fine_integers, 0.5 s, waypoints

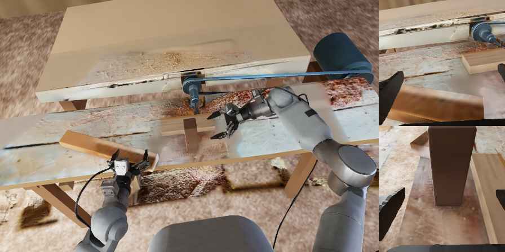R 623 -83 107, 1 90 -44, 100 -1 0, 100. L 541 210 149, 96 -14 -24, -15 -99 1, 100. Camera -2 5 937, 62 -1 -79, -11 -99 -7
62303,-8324,10716,-15405,-15270,-9666,9987,54067,21023,14866,23915,-1707,18796,10040

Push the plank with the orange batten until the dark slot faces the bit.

62428,-8575,10631,-15466,-15280,-9653,10040,54067,21023,14866,23915,-1707,18796,10040
